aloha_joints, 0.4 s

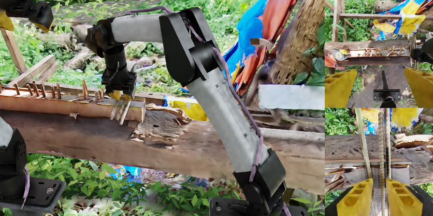R joints 53 135 122 -68 12 54, 325 98 83, 26 1 -97, -3 -100 -2, 25. L joints 12 78 98 -83 6 11, 279 322 310, 47 0 -88, -1 -100 -1, 94. Camera -340 -114 516, 82 11 -57, 13 -99 0
[0.210, 1.355, 1.712, -1.450, 0.097, 0.196, 1.00, 0.929, 2.351, 2.130, -1.180, 0.205, 0.937, 0.27]

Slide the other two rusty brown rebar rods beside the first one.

[0.210, 1.355, 1.712, -1.450, 0.097, 0.196, 1.00, 0.934, 2.347, 2.126, -1.193, 0.204, 0.940, 0.38]
